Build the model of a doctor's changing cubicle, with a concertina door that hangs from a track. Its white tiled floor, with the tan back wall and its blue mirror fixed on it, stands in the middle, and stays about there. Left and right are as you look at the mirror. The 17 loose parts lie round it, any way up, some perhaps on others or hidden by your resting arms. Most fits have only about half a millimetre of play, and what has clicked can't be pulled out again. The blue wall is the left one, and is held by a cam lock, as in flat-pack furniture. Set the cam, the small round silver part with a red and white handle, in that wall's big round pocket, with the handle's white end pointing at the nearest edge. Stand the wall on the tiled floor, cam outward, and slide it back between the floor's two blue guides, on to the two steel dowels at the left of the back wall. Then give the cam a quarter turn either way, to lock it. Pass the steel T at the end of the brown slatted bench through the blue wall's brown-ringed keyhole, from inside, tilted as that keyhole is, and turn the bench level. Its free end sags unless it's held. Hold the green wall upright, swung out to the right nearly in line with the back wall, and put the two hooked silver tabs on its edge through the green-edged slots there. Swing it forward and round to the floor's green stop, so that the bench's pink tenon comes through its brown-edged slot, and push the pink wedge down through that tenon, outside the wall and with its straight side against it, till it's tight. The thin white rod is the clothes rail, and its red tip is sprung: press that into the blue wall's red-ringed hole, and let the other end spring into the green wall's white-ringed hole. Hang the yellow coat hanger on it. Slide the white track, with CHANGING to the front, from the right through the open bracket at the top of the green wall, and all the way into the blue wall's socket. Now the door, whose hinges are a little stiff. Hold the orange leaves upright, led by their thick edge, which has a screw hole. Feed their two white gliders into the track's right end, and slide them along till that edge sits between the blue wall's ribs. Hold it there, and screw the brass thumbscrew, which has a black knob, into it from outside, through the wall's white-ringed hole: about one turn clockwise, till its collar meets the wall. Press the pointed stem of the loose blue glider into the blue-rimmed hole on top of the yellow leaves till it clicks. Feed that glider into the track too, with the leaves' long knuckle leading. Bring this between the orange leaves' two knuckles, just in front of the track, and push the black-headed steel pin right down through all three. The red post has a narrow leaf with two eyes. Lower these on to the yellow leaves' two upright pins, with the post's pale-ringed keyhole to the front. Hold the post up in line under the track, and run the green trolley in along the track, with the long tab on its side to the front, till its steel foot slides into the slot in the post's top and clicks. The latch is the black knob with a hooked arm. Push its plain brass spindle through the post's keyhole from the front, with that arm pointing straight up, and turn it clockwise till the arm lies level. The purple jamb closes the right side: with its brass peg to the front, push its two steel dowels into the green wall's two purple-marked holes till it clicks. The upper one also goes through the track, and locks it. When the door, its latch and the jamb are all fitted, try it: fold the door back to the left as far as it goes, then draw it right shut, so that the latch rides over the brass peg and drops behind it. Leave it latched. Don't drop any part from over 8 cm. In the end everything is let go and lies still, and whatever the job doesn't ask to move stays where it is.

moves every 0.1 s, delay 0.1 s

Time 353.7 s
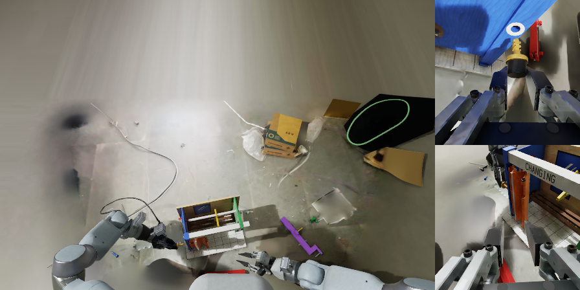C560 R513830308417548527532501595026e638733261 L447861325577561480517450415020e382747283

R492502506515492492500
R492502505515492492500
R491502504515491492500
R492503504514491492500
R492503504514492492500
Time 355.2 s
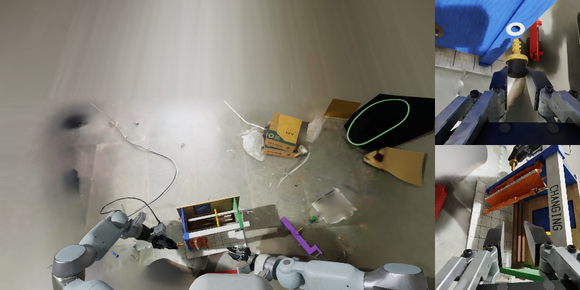C560 R502835316429559538473427563026e631741273 L447861325577561480517450415020e382747283

R493505502515492492500
R493505502514492492500
R494505502515493492500
R494505503515493492500
R494506502515493491500
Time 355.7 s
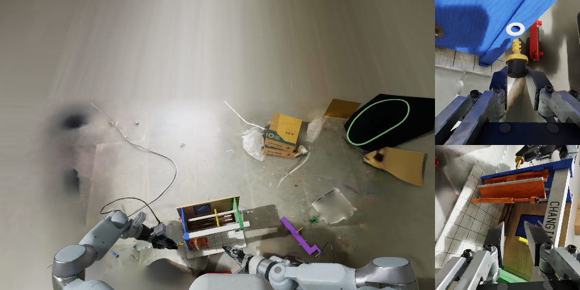C560 R498837318432558545454419536026e627745278 L447861325577561480517450415020e382747283

R495506504515493491500e492511504
R494506502515493492500e493512501
R495506503515494492500
R494506503515493492500
R495506502515493491500
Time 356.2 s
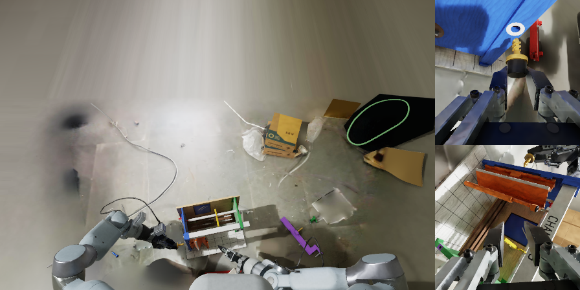C560 R495839320434554552439421505026e623750281 L447861325577561480517450415020e382747283

R495506504515493491500e493514496
R494505503515493492500e495517490
R496507503515495492500
R494506503515494492500
R494506501515493492500e493514494
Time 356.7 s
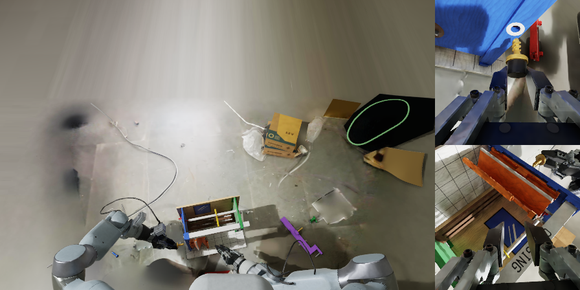C560 R491840322435549559428434476026e618756281 L447861325577561480517450415020e382747283

R495506503516494491500e495516488
R496508503515495491500
R494506502515494492500
R495507502515494492500e494513491
R495508502515494492500e495515487
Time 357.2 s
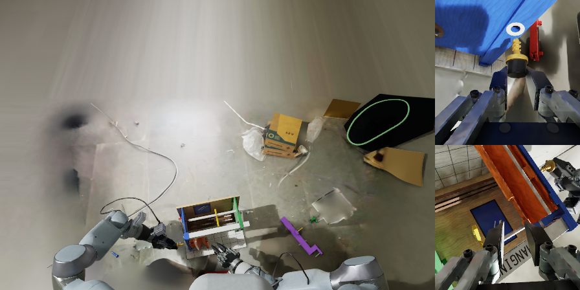C560 R488841324435540564425458450026e614762280 L447861325577561480517450415020e382747283

R496508503515495492500
R496507503516495492500
R498506501509497495500
R498508499508497495500e497509490
R496505500513496493500e495511488
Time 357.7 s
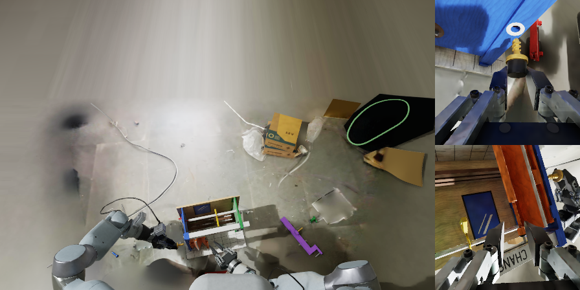C560 R485843325433532567426480436026e610767278 L447861325577561480517450415020e382747283

R499506501509498495500
R498506501509497496500
R496505502514496494500
R498506499510498495500
R501506498502499498500e499504495
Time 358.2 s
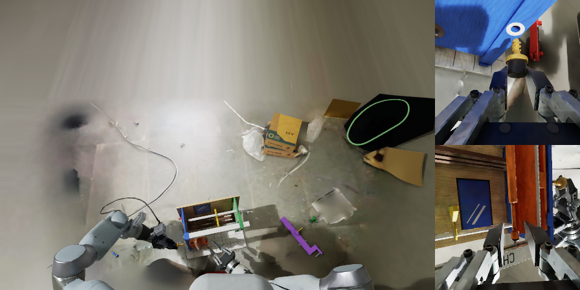C560 R483844326432525569429501430026e608771276 L447861325577561480517450415020e382747283

R501503498
R502501501
hold
hold
R494505507
R489507512499499500500
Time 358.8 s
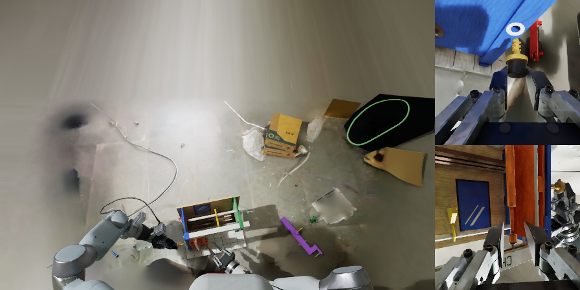C560 R483846326432526569429500429026e607772275 L447861325577561480517450415020e382747283

R487507514499498501500
R494503511
R494502509
R492502508
R492501509
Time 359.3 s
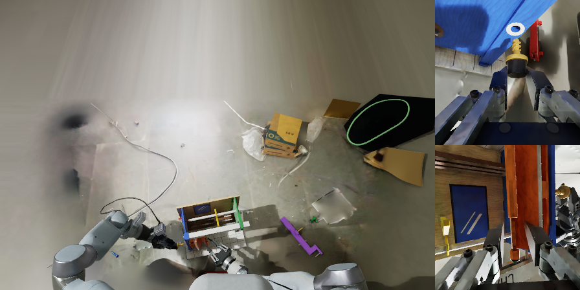C560 R478848330430526567430499428026e604773277 L447861325577561480517450415020e382747283

R495501508e497505496
R496502506e498505494
R496502505
R494502504
R494502505
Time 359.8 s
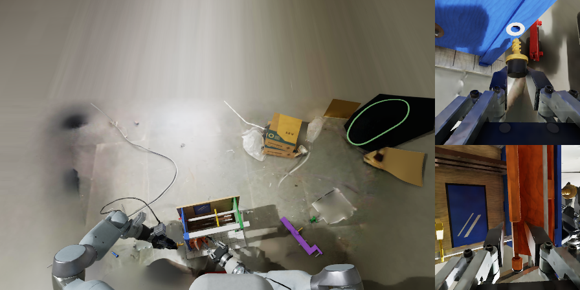C560 R476849333431526567430499428026e601775277 L447861325577561480517450415020e382747283

R497501503500500500474
R500500502500500500474
R500500502500500500484
hold
hold
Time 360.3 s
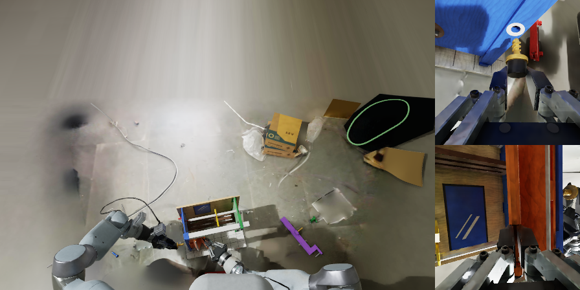C560 R475849334430526567430499428005e600776277 L447861325577561480517450415020e382747283

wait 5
R498500500
R496500499
R497500499
hold
hold
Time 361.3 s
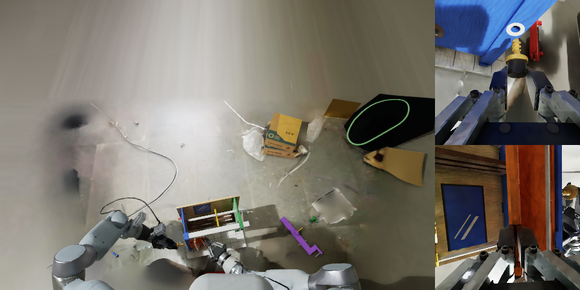C560 R474849334430526567430499428005e600776277 L447861325577561480517450415020e382746283

hold
L503499502
L506499503501499501490
L508498504
L509498503
L508499503
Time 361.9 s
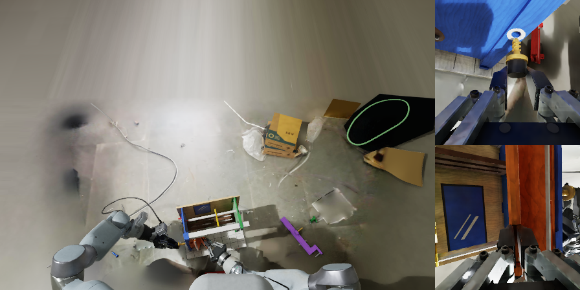C560 R474849334430526567430499428005e600776277 L449861326576562481519451415020e382746283

L509499503
L507499502
L507500502
L507500503
L507500503
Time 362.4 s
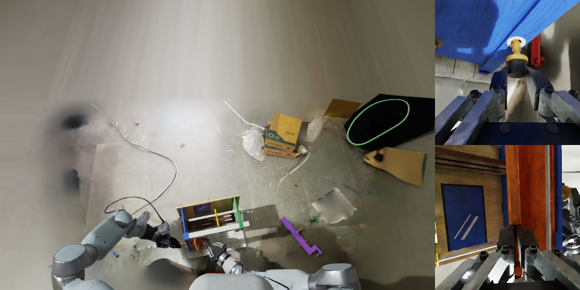C560 R474849334430526567430499428005e600776277 L451861327576562481519451415020e382746283

L506499502
L505498502
L502499502
L502499502
L502499502
L502499502
L502499502
L501499502
L501499502
L501499502
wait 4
L502499502
L504499502
L506499502
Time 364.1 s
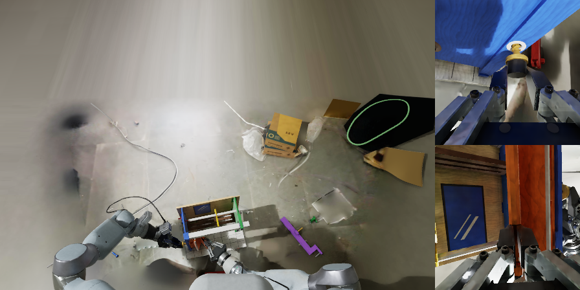C560 R474849334430526567430499428005e600776277 L453861327576562481519451415020e382746284

L507499503
L505499502
L504499502
L504499502
L503499501
L503499501
L503499501
L503499501
L503499501
L503499501
L503499501
L503499501
L503499501
L503499501
L503500502507500501490
L502500502514500503490
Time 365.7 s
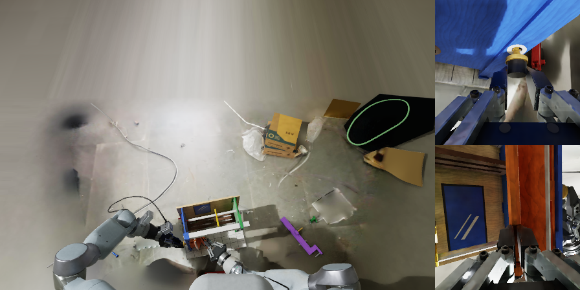C560 R474849334431526567430499428005e600776277 L455861327575563483519454413020e381745282

L501499502518499504490
L501499501518499504490
L501499501518500504490
L501499501518500504490
L501499501518499504490
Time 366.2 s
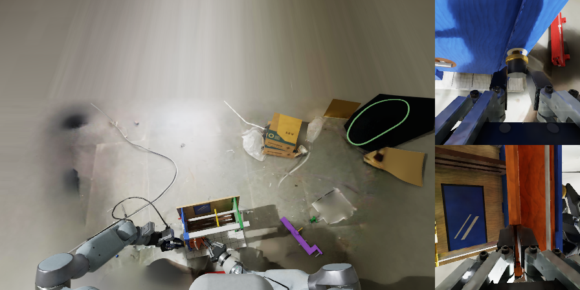C560 R474849334431526567430499428005e600776277 L455861328571571505520486403020e374739274

L500498501519499504490
L500498501518500504490
L500498501518500503490
L500498501518499503490
L500498501518499504490
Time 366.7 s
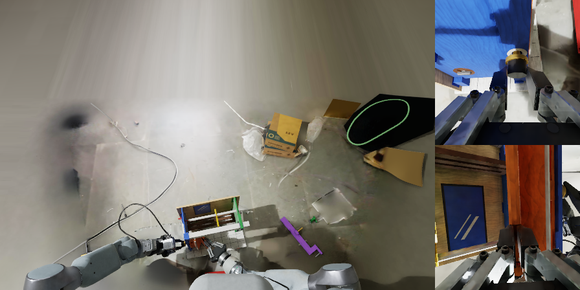C560 R474849334431526567430499428005e600776277 L455861329566570528520520404020e371736267

L500498501518499504490
L500498501518499503490
L499498500518500504490
L499498500518500504490
L500498500518499503490
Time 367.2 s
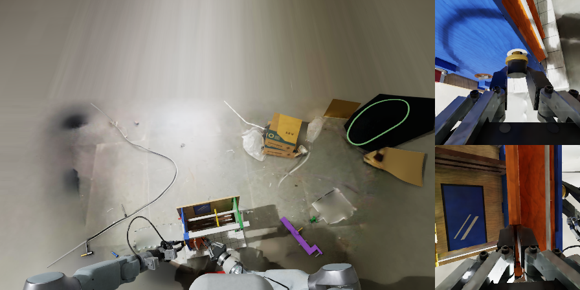C560 R474849334430526567430499428005e600776277 L455861330561561550517552416020e370738263

L500498500518499503490
L500498500518500504490
L500498500518500504490
L500498500518500504490
L499498500519500504490
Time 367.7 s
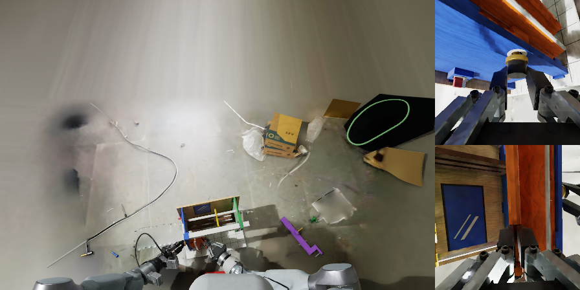C560 R474849334430526567430499428005e600776277 L455860331558545568513577438020e373746262

L499498500519500503490
L499498500518500503490
L499497499518500504490
L499497499519500505490
L500497499519500504490
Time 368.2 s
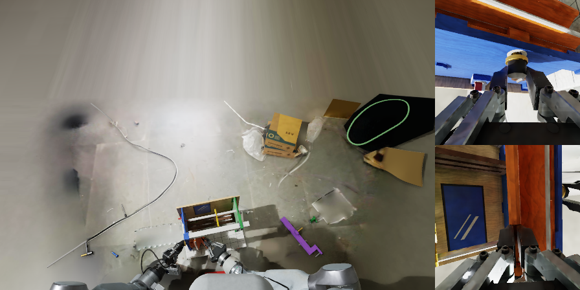C560 R474849334430526567430499428005e600776277 L455859331555524580507594467020e380757261

L500497499519500504490
L499497499519500504490
L499497499519501504490
L499497499519501505490
L500497499520500505490e528529488
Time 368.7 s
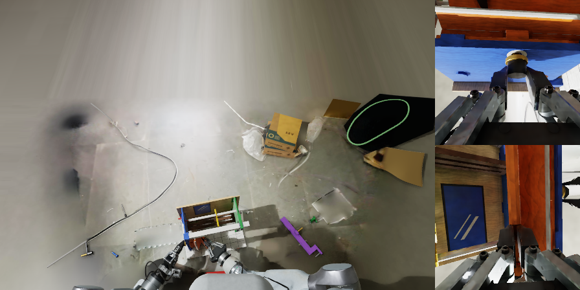C560 R474849334430526567430499428005e600776277 L455858331555501584500600499020e389769259

L499498498512500503490e518518489
L498499499504500501490
L499499499
L499499498
L499499498
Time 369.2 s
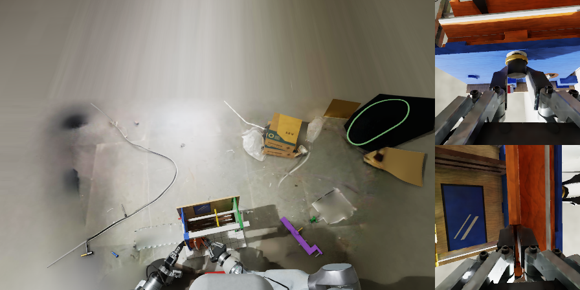C560 R474849334430526567430499428005e600776277 L455858331555493583498600509020e395775257

L499498499
L499498499
L500499498
L500499498
L499498499
L499498499
L500499498
L500499498
L499498499501500499514
L500497499501501498512
L500497499501501498518
L499501497499501500511
L499503496499501501506
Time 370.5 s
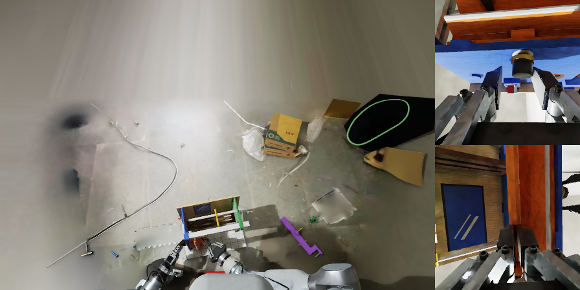C560 R474849334431526567430499428005e600776277 L455856332555490583501599511037e395775257

L499503496e499500495
L500503496
L498504496
L499504495
L499505495491500499500
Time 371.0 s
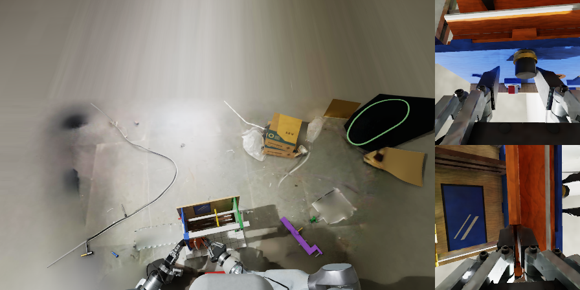C560 R474849334431526567430499428005e600776277 L455856332555490583501599511039e393773257

L499506495483501497500
L500502494480501495500
L503500495480501495500
L505500494480502494500
L504500495481502494500
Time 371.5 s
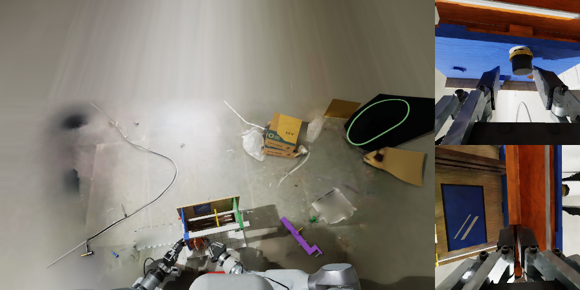C560 R474849334431526567430499428005e600776277 L454858332555515582507597478039e383762257

L503500495481501495500
L502501494480501496500
L503500494480501495500
L502500495481501495500
L502500495481502496500
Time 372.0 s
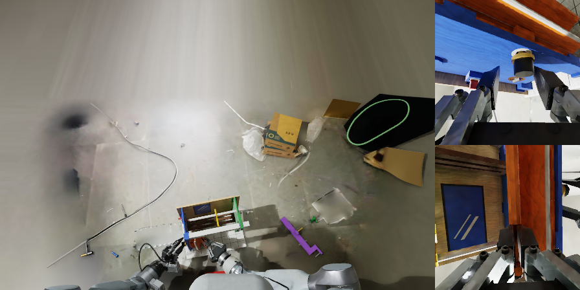C560 R474849334431526567430499428005e600776277 L455859332558538572514582445039e375750258

L501501495481501496500
L500500497481501496500
L501501496481501495500
L499499498482501496500
L499501496481501496500
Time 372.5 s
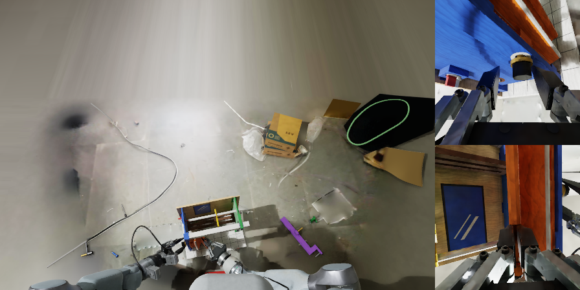C560 R474849334431526567430499428005e600776277 L455860331562557555519557420039e371741260

L499500497481501496500
L498501497481501496500
L498501497482501496500
L496503498482501497500
L495503498481501497500
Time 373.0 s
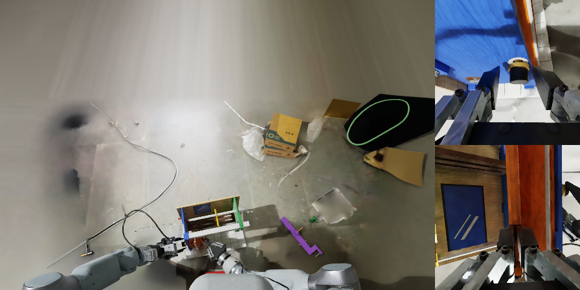C560 R474849334431526567430499428005e600776277 L457859329568567532521524405039e370738264

L495503499481500497500
L493504499481500497500
L494505497481501497500
L493505498481500497500
L493505499481500497500
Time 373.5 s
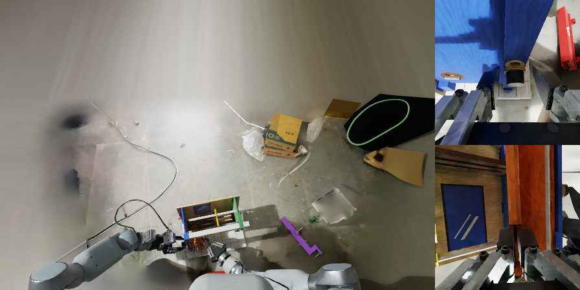C560 R474849334431526567430499428005e600776277 L458859328573568506520487403039e374741271

L492505498481500498500
L492505498481500498500
L492505498481500497500
L492505499480500497500
L492506499488500500500
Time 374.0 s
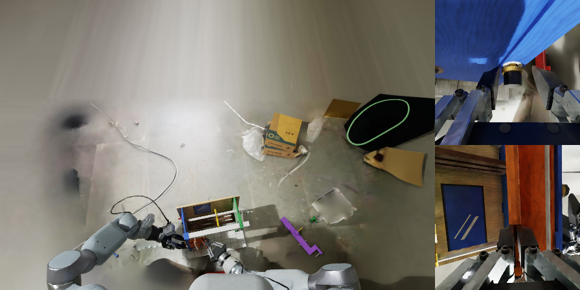C560 R474849334431526567430499428005e600776277 L458858328578560483517453413039e380747279

L492507499496499502500
L493505495
L494505494
L494504494
L495504494
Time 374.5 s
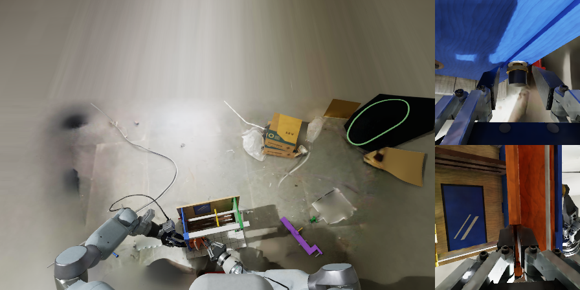C560 R474849334431526567430499428005e600776277 L457859329578560482518452414039e383749282

L495504494
L496504494
L496504494
L497504495
L498502497
L498501498
L498501499
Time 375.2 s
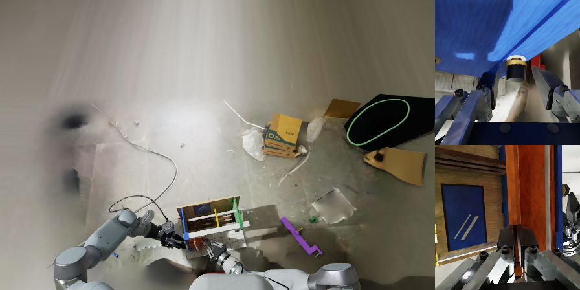C560 R474849334431526567430499428005e600776277 L456860328577561481518451415039e383749282

hold
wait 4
L499502498500500501495
L498503498499500501495
L499502498499500501462
L499501499500500500464
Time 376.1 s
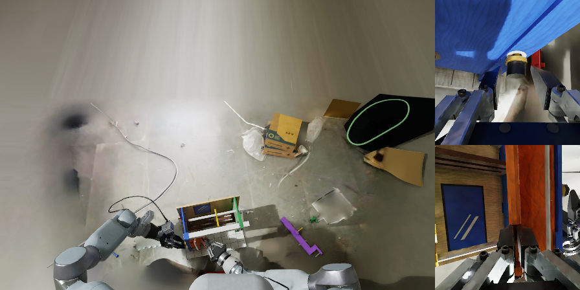C560 R474849334431526567430499428005e600776277 L455861327576562481519450415023e382749282

L500500500500500500477
L500500500500500500480
L500500500500500500480
L500500500500500500480
L502500501505500501490
L503500502511500502490
L503500502516500503490
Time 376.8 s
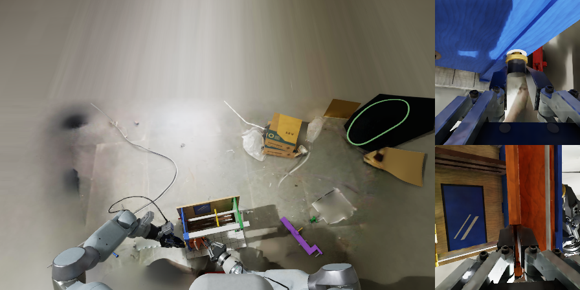C560 R474849334431526567430499428005e600776277 L455861327575564485519457412021e380747279

L503500502518500504490
L503499502518500505490
L502499502518500504490
L502499502519500504490
L502499502519499504490
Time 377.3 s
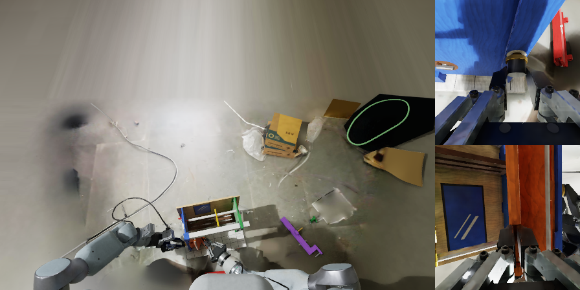C560 R474849334430526567430499428005e600776277 L455861328571570507520490403021e374741271

L502499502519499504490
L502499502518499504490
L502499502518499504490
L501499502518500504490
L501499502518500504490
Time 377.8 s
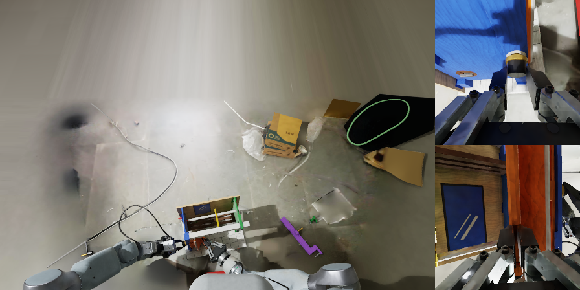C560 R474849334430526567430499428005e600776277 L455861329566568532520525405021e370738264

L501498502518499504490
L501498501518499504490
L501498501518499504490
L501498501518500504490
L501498501518500503490
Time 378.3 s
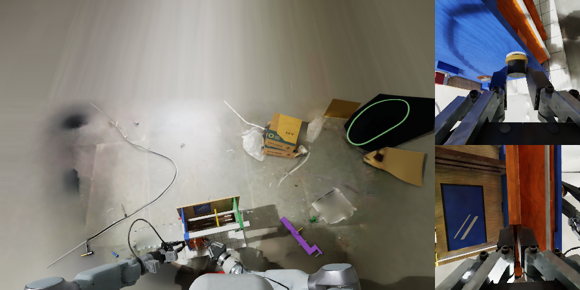C560 R474849334430526567430499428005e600776277 L455860330561559553517556419021e370740260

L501498501518499503490
L500498501518499504490
L500498501518500504490
L500498501518500503490
L500498501518500503490
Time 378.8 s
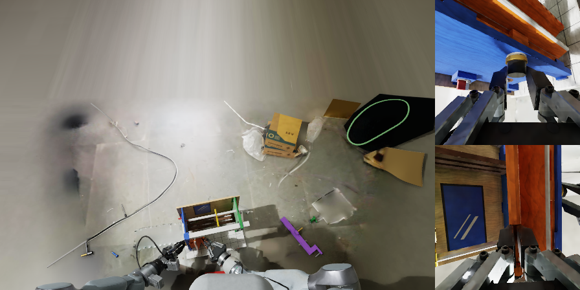C560 R474849334430526567430499428005e600776277 L455860330558542570512581442021e374748258

L500498501519500504490
L500498501519500504490
L500498501519499504490
L500497501519499504490
L500497501518500504490
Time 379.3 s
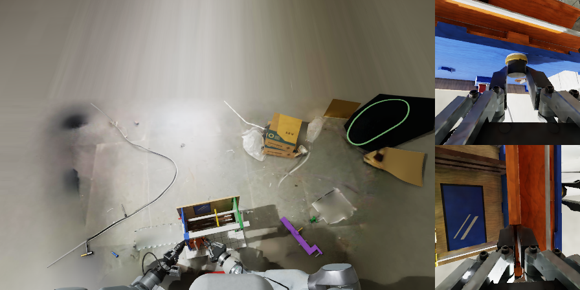C560 R474849334430526567430499428005e600776277 L455859331555520581506596473021e381760257

L500497501519500504490
L500497501519500504490
L500497501519500504490
L500497501519501504490
L499498501512500502490
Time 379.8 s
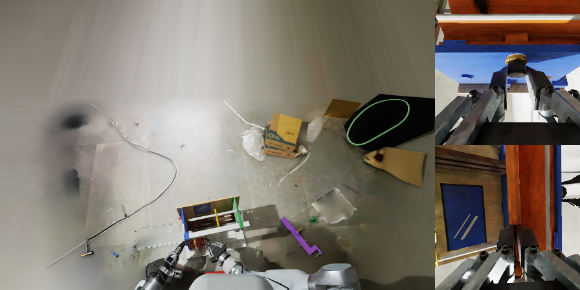C560 R474849334430526567430499428005e600776277 L456858331555496584499600505021e391772256

L499498500504500501490e507507494
L500498500e500501494
L500498501
L500498501
L500498501
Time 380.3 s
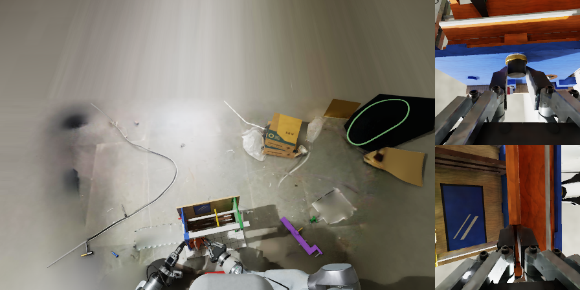C560 R474849334430526567430499428005e600776277 L456858331555494583498600508021e395775254

L500498501
L500498501
L500498500
L500498500
L501498500
L501498500
hold
L500497501501500499514
L500496501502501498512
L500497501501501498517
L500501501500500500510
L499501501500500501506
hold
